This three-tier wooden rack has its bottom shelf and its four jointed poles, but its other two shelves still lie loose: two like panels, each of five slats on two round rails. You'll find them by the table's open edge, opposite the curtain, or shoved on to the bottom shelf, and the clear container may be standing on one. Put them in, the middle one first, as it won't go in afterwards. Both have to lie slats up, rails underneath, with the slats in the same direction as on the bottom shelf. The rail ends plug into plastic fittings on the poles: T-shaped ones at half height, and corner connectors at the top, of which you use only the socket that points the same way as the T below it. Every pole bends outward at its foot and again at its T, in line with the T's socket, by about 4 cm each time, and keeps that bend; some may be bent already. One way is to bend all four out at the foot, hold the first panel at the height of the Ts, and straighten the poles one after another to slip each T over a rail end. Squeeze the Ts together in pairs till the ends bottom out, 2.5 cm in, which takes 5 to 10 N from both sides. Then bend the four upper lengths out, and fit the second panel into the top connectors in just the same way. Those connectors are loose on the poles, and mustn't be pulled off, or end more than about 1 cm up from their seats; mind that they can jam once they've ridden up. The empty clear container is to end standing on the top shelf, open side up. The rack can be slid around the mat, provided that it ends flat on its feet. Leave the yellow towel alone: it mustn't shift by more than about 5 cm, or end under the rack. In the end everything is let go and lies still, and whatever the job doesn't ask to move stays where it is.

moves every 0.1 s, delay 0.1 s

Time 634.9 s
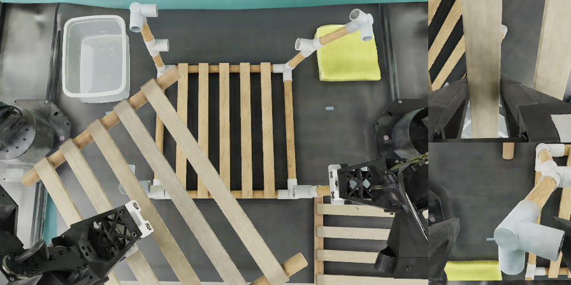C579 R563647259501600500400501501078 L469626244517598512417520448022

R522512500 L524499520500505500490
R522514501 L526499520500508500490
R523514500 L529498522499508500490
R516511500 L531500527499508500490
R510508501 L531502528499509500490
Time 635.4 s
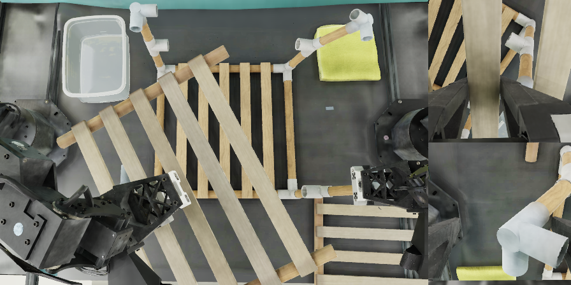C579 R571651259500600500400500501078 L480625254517598510411520459022

R506506500 L524503521499507500490
R504505500 L523506522499507500490
R503504500 L525510523499509500490
R503504500 L521509519500507500490
R503504500 L520513520500506501490
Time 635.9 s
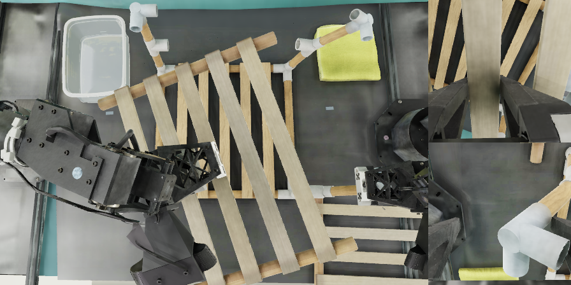C579 R572651259500600500400500501078 L490628265517598508406519470022

R503503500 L520518521499509501490
R502502500 L520519522499508501490
R501502500 L518525524499507501490
L515531525500508502490
L515532525500509502490
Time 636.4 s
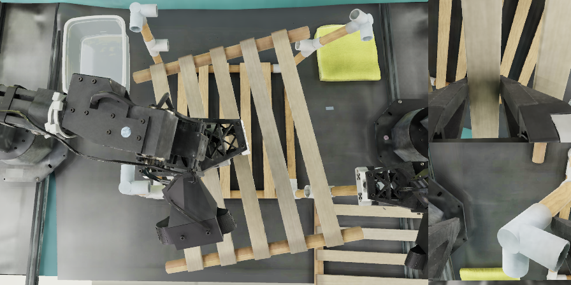C579 R573652259501600500400501501078 L497635274517598506403518484022

L512534525499508503490
L510535525499507503490
L507530520499505503490
L505530520499505502490
L503534521498505503490
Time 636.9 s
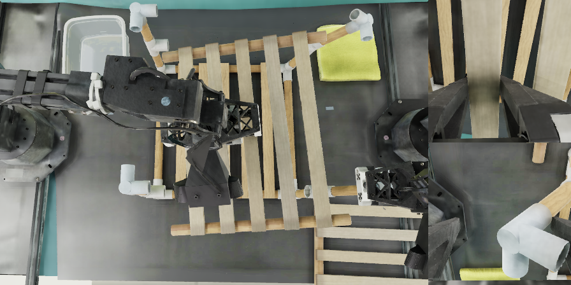C579 R573652259501600500400501501078 L502646284515599505401515494022

L502529519498504502490
L499527519498502502490
L498526517498502502490
L497524515498501502490
L497519510
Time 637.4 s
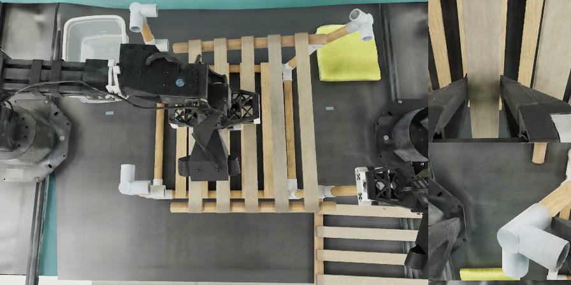C579 R573652259501600500400501501078 L502657293513599503401513500022

L497516509498500502490
L497515506
L497515506
L497513506
L497512505498501501490
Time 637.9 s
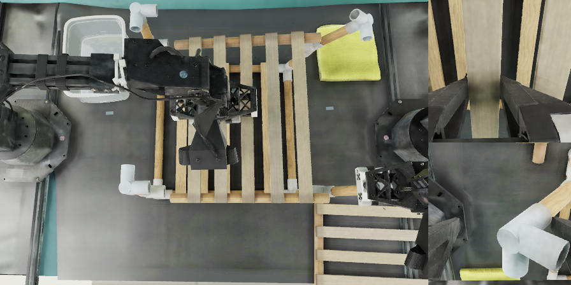C579 R573652259501600500400501501078 L502661296512599502401512500022

L497510504
L497510503
L497510504
L498510503
L498507502
